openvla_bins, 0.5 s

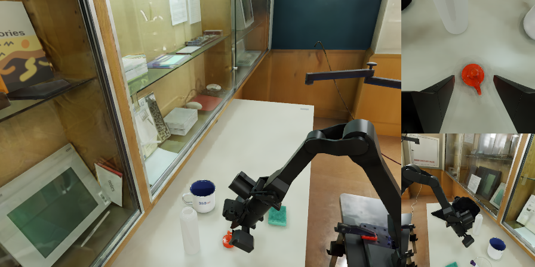R 103 324 835, -44 74 51, 18 -48 86, 60. Camera 738, -6 -87 -49

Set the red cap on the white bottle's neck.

126 136 133 128 128 128 176
